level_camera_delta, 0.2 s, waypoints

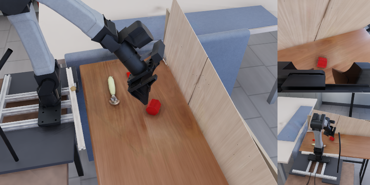R 21 637 644, 61 77 -21, -15 -15 -98, 66. Camera 705, 0 70 72, 100 0 0

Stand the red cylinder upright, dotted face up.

R509488503483483507499
